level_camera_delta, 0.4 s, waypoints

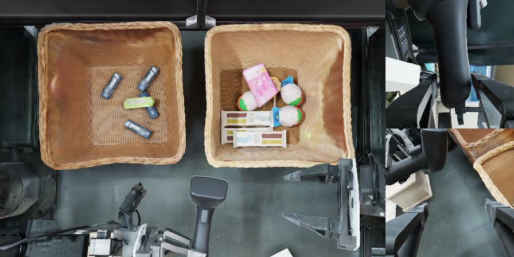R 176 553 -97, -95 30 8, 21 44 87, 62. L 12 561 -199, 100 2 -1, 2 -100 -1, 37. Camera 801, 0 100 5, 100 0 0

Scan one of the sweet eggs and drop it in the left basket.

R519502573543500466501 L500500500500500500463
